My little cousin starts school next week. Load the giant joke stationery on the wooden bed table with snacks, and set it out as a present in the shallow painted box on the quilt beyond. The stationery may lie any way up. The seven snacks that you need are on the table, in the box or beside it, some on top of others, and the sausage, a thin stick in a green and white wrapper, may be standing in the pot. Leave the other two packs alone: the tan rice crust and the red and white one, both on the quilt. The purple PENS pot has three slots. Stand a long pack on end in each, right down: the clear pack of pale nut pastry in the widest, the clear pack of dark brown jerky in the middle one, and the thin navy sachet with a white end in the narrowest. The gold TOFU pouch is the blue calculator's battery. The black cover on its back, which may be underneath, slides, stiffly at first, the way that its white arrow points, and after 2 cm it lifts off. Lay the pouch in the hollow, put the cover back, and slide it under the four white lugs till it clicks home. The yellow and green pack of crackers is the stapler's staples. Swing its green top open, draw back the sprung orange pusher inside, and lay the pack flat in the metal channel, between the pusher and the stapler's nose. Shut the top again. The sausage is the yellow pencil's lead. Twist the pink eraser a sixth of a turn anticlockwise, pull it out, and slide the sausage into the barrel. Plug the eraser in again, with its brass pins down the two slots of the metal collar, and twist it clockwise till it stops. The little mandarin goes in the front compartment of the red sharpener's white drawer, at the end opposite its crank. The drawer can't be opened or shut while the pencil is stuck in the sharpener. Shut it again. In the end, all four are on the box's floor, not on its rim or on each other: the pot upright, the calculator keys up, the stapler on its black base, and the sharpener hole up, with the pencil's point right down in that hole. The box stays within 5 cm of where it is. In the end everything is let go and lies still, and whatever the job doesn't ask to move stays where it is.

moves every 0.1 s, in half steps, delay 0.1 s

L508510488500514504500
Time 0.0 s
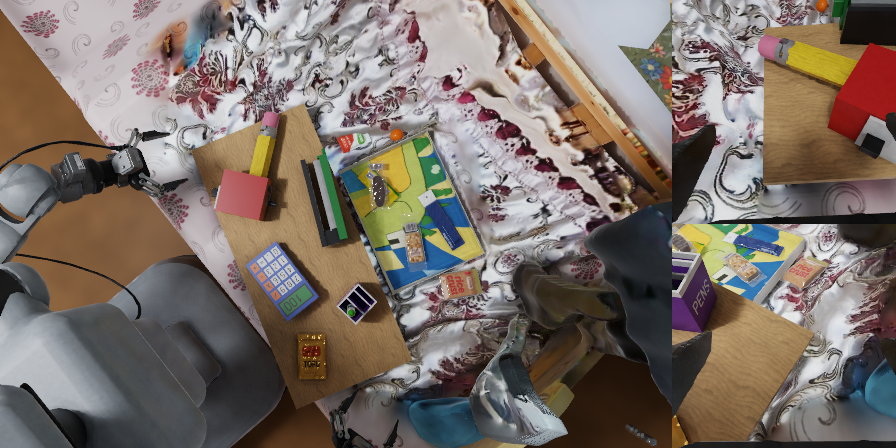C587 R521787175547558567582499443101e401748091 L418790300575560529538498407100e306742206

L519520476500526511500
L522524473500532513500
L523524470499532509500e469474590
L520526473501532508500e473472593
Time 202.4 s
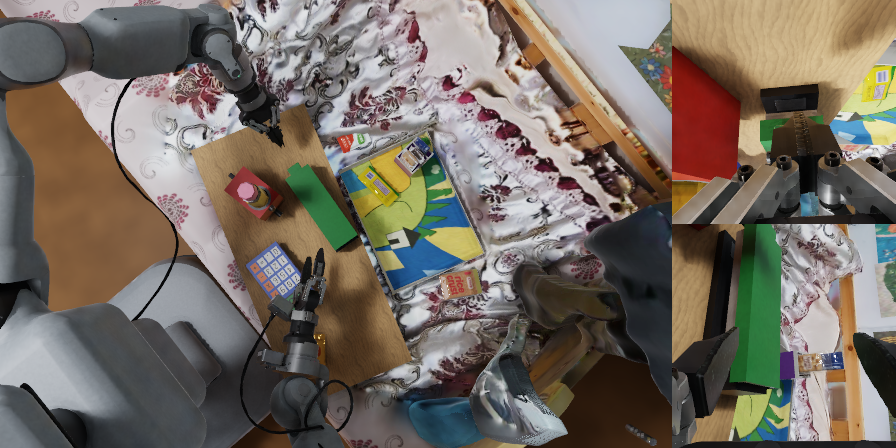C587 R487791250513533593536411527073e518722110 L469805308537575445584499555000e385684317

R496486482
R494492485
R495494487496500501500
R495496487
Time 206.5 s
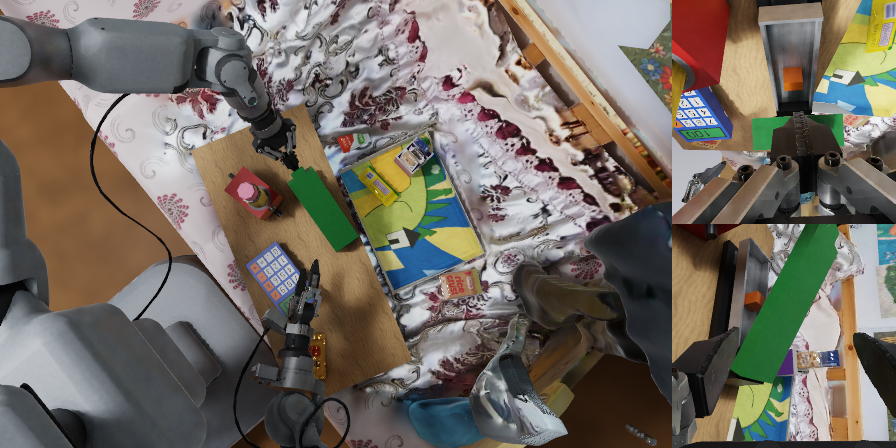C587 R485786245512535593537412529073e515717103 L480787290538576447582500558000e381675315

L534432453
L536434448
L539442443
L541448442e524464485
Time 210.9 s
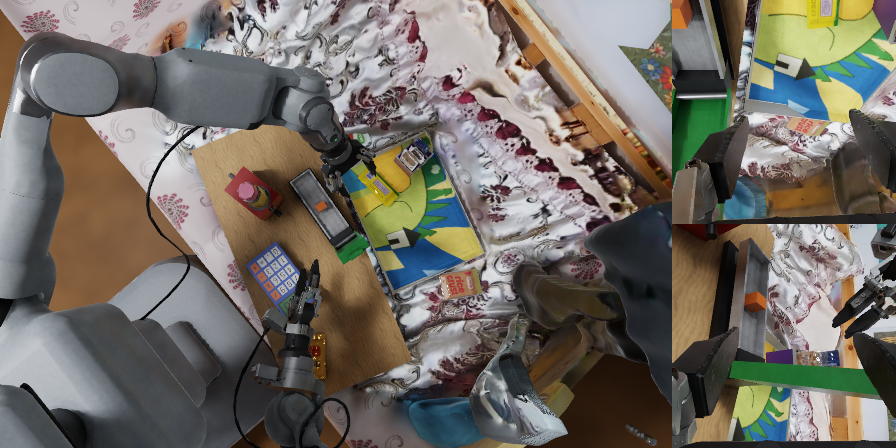C587 R485786245512535593537412529073e515717103 L513790284539584461575496566064e412674308

L508572533503496501500
L506550521
L506550521503496501500
L511560524504498500500
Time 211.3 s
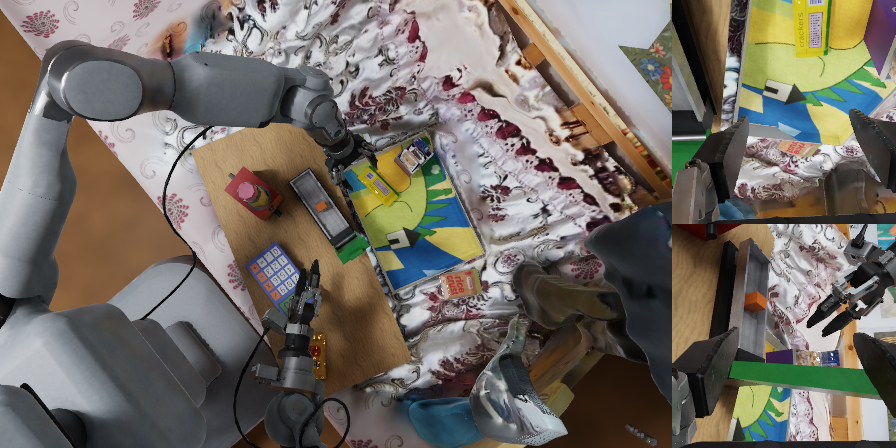C587 R485786245512535593537412529073e515717103 L515801290539584463573495568064e416681308

L506570523503498503500
L503552520
L505542513503498501500
L504540511503498501500
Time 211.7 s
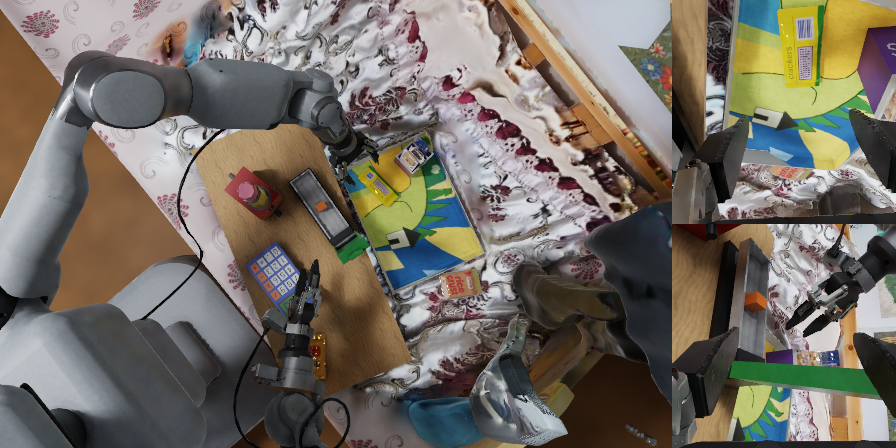C587 R485786245512535593537412529073e515717103 L516812294539586466572495569064e420688307

L503538508503498501500
L503532509
L504524505
L501520504
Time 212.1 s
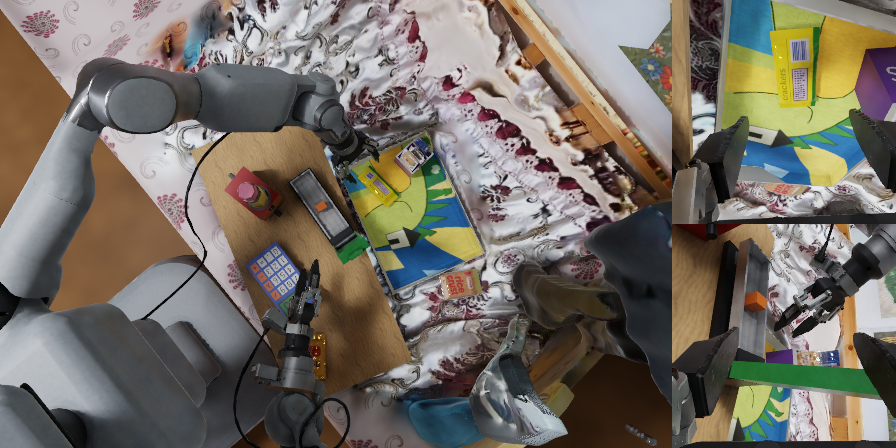C587 R485786245512535593537412529073e515717103 L517819295538586468572494570064e422692306

L501518504500498500500
L501516504
L501516502
L503514503
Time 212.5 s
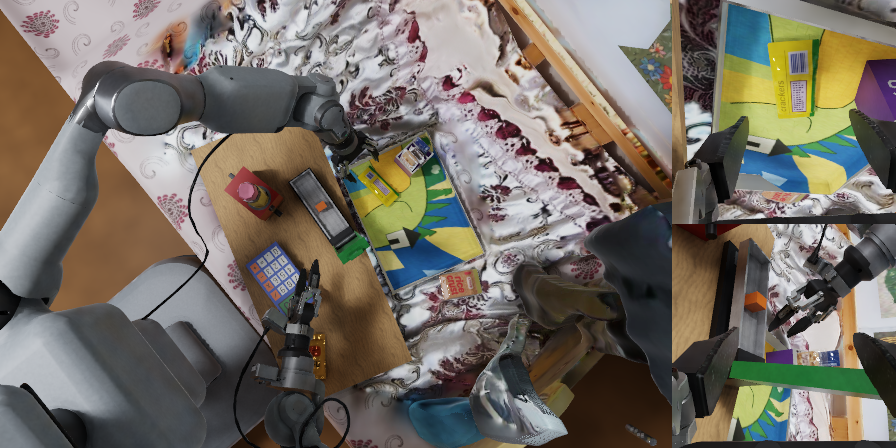C587 R485786245512535593537412529073e515717103 L517822296538587468571494570064e423695306

L503514501502498499500
L502508499
L499504496
hold
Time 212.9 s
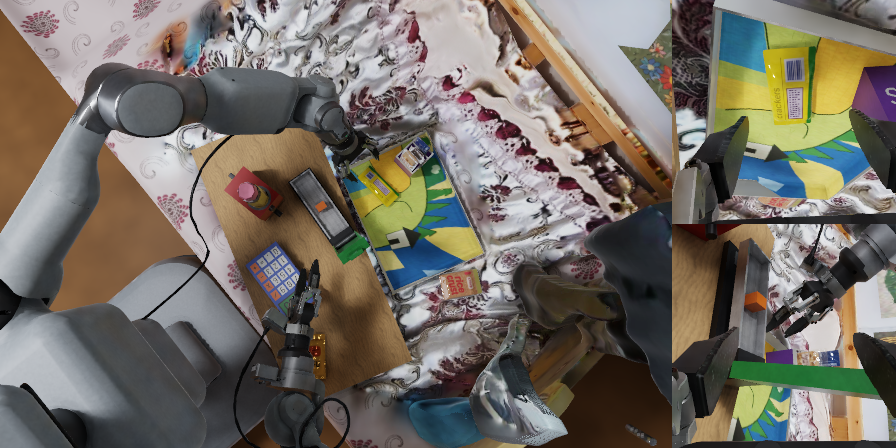C587 R485786245512535593537412529073e515717103 L517824297539587469570493571064e424696305

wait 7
L512524487
L524544478501500502500
L520538478
L517530487
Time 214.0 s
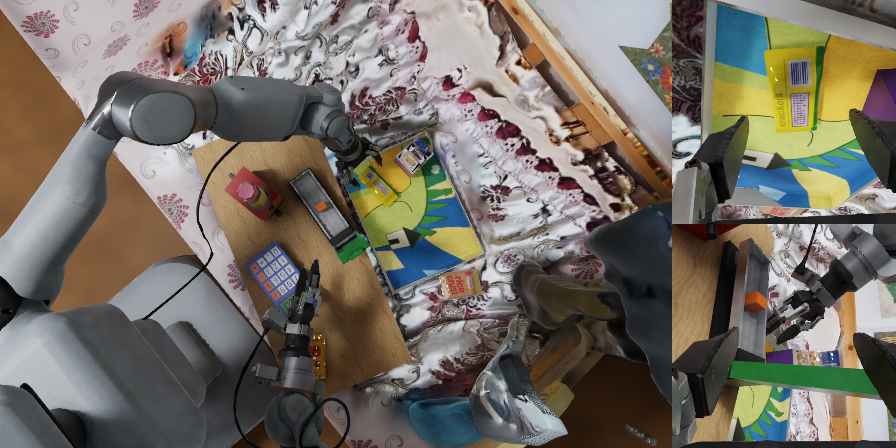C587 R485786245512535593537412529073e515717103 L519829294538587469571494570064e427701303

L515528494
L515530488
L511516494
L509512497
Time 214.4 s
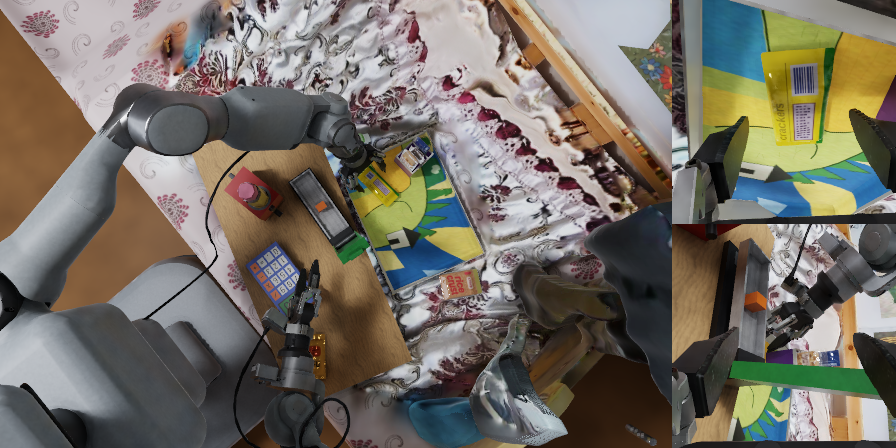C587 R485786245512535593537412529073e515717103 L522835292538587469571494570064e430706300

L509512497
L508514493
L507510495
L507508495
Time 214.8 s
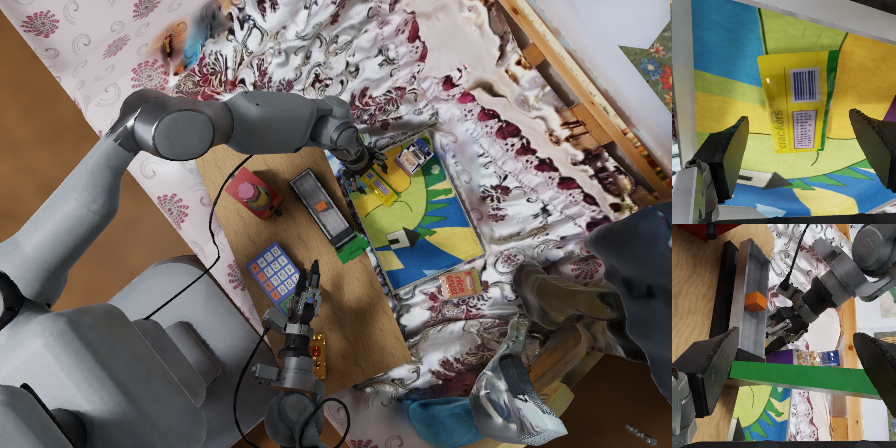C587 R485786245512535593537412529073e515717103 L523838291538587470571494571064e432709299

L509510495
L509510495
L505508496
L504502499
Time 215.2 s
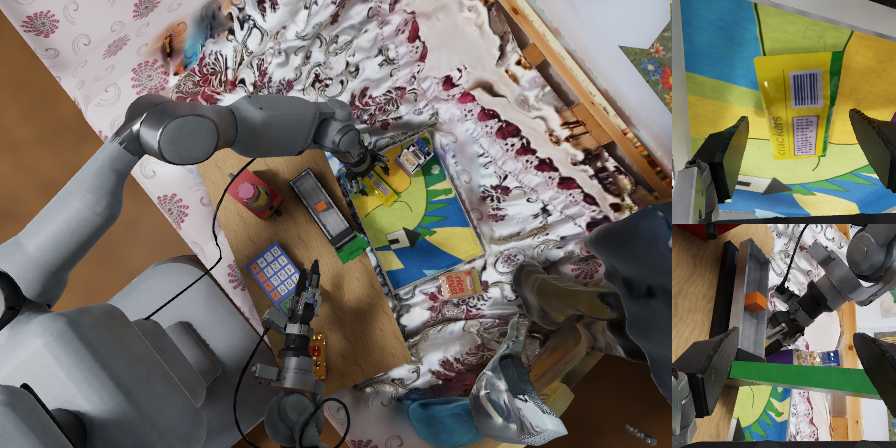C587 R485786245512535593537412529073e515717103 L524840290538587470571494571064e433711298

hold
L504498499
hold
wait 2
L500498500500498500460
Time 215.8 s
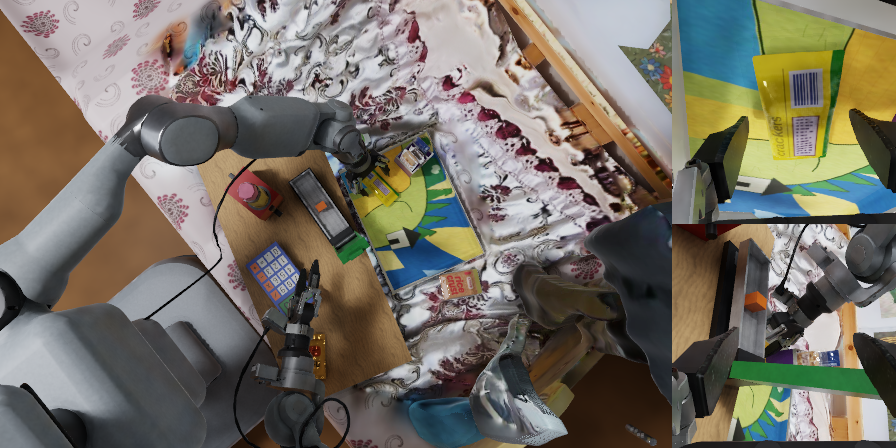C587 R485786245512535593537412529073e515717103 L525840290538587470571494571064e433711298

L500500500500498500460
L498500501500500500460
L499498503500500500460
L499498503500500500460
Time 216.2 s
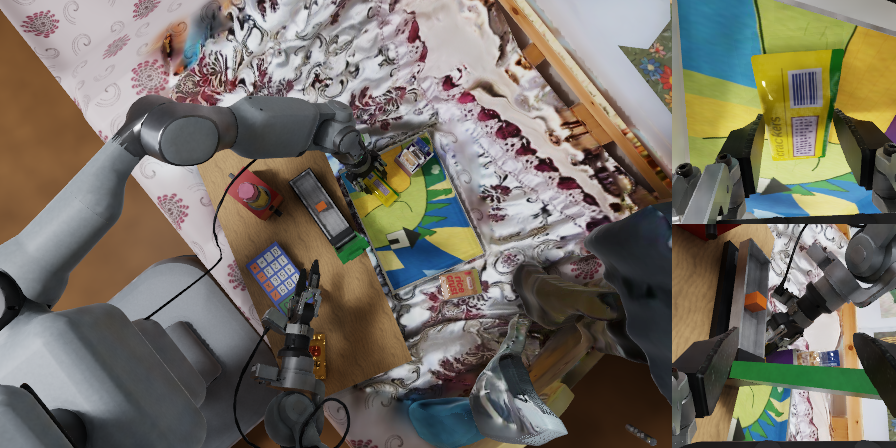C587 R485786245512535593537412529073e515717103 L525840290538587470570494571043e433711298

L499500503500500500460
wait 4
L498456501
L496414501
L491388503503504503490
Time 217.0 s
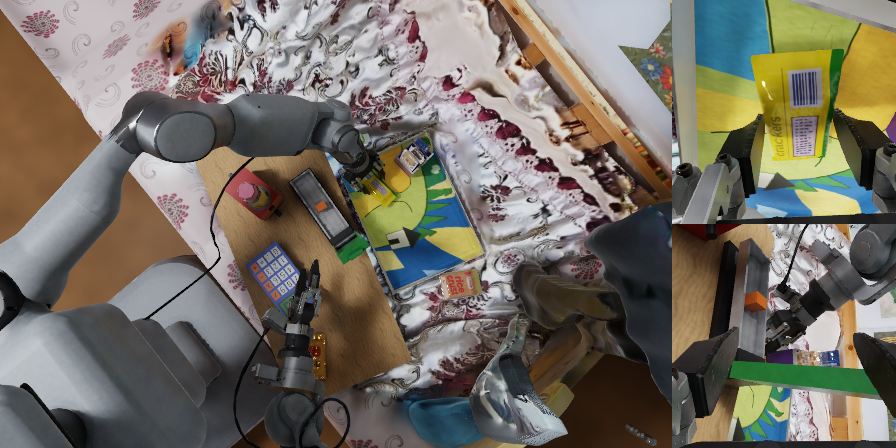C587 R485786245512535593537412529073e515717103 L523833290538587470570494571043e431704300

L474392499507506506490
L456402495507508508490
L441408496507508508490
L431416498507508508490
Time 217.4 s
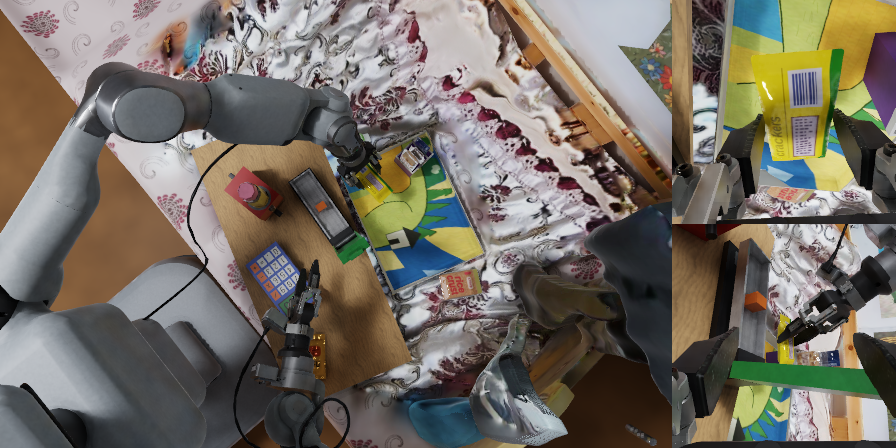C587 R485786245512535593537412529073e515717103 L517815291533590472573495569043e425687303

L425422498507508508490
L416432497507508508490
L411438496507508508490
L415458495505506509490
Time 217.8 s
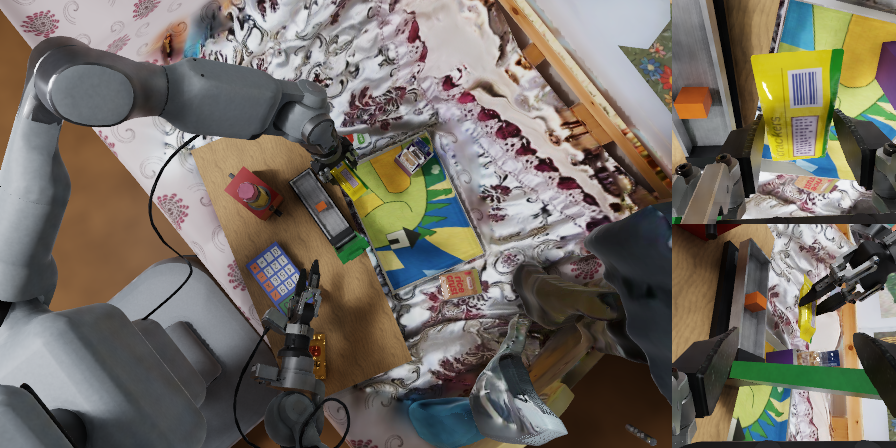C587 R485786245512535593537412529073e515717103 L502800291527593475576495565043e415671305

L424474496505506509490
L433486497505506509490
L457490499504504505490
L470506498504504505490
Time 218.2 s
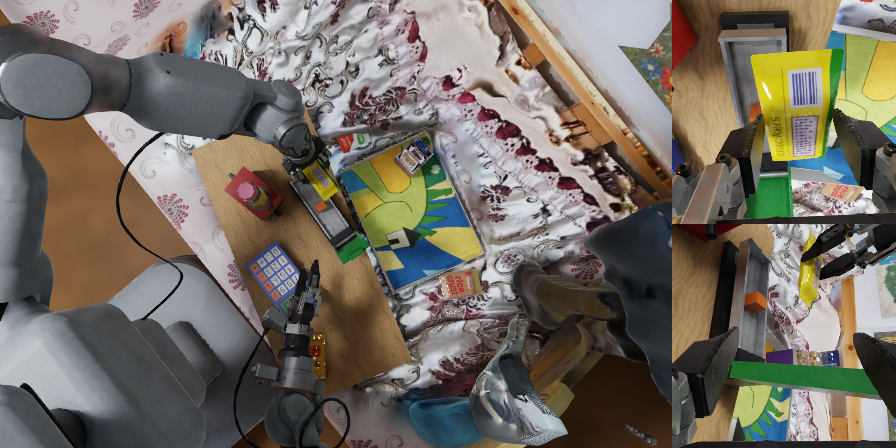C587 R485786245512535593537412529073e515717103 L489795290521595477579497561043e407663305

L470518500504504505490
L472520500504504505490
L476518498
L480514499501502504490
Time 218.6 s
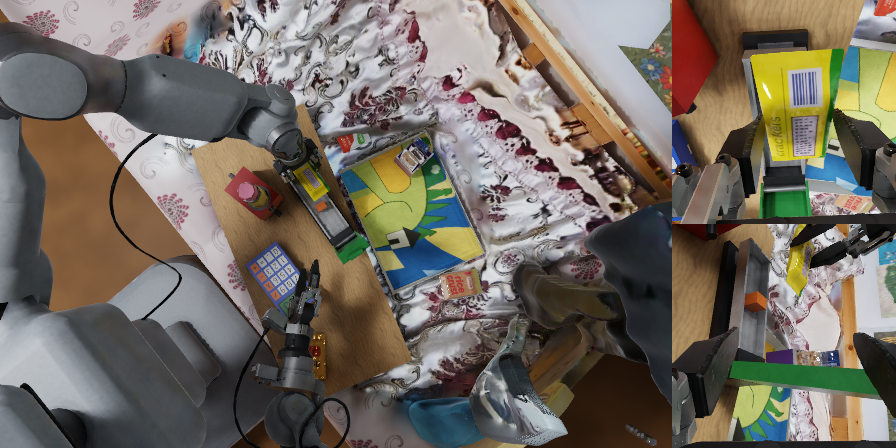C587 R485786245512535593537412529073e515717103 L484797290518596479580498559043e406662305

L483512500
L487510500501502504490
L487512499
L487512499503502503490
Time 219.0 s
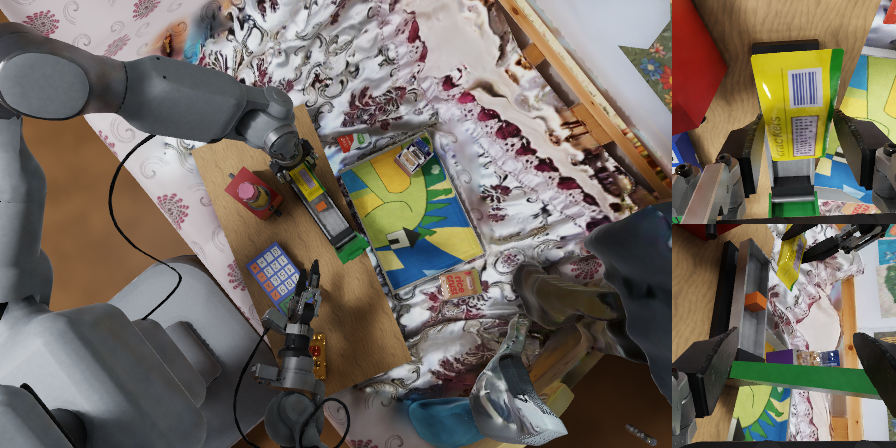C587 R485786245512535593537412529073e515717103 L481799290516597480581499559043e406662305

L485510499
L489506500
L494504500
hold
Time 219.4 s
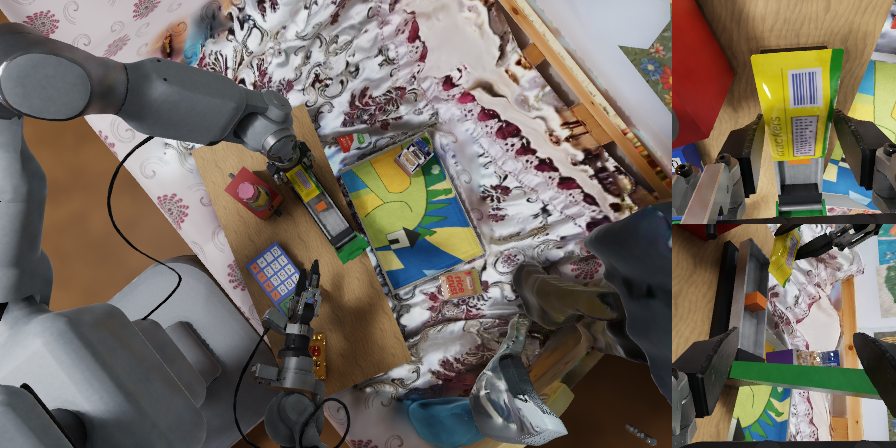C587 R485786245512535593537412529073e515717103 L479801290515597480581499558043e407663306

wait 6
L507520495499502498490
L514542491500502496490
L513542484
L511532483
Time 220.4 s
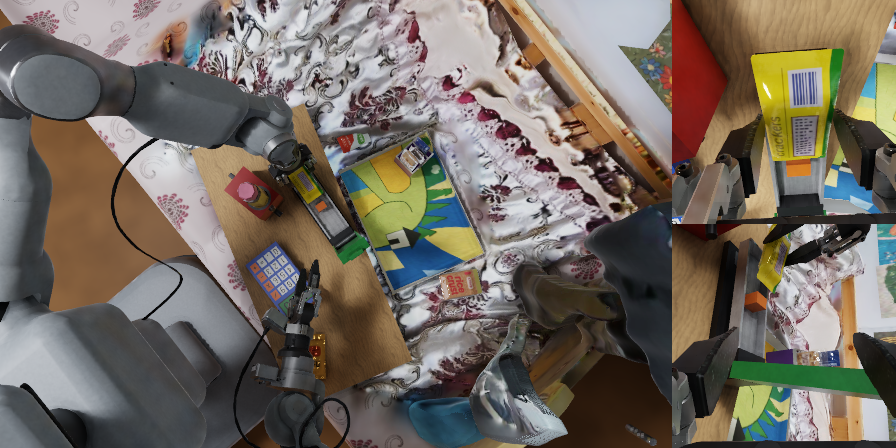C587 R485786245512535593537412529073e515717103 L480806289516597481582498557043e408665306

L518514480
L519504476
L524498472
L524498472
